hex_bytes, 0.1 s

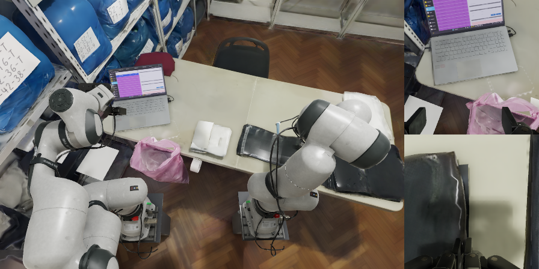R 584 1100 447, -2 100 1, 95 2 -30, 9. L -396 777 508, -2 88 47, 100 2 0, 89. Camera 1160, 0 89 46, 100 0 0

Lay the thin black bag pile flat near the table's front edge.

8028128397FB7F27FDFFA800800800800800800000
